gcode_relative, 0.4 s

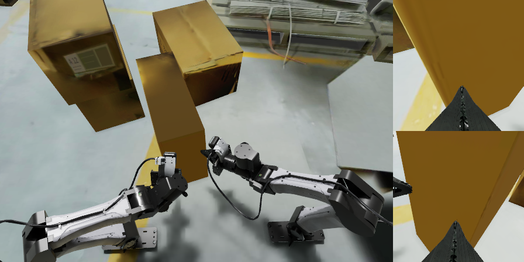R 256 22 192, 54 80 -27, 83 -56 2, 0. L 219 145 187, 90 -9 -43, -11 -99 -3, 0. Camera -140 49 940, 55 0 -83, -4 -100 -2

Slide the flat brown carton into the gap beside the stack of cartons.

T1 G91 G1 X66.7 Y17.3 Z-2.3 A0.3 B-0.3 C-2.8 S0.2
T2 G91 G1 X68.7 Y19.6 Z9.8 A-1.7 B-2.6 C2.3 S0.0
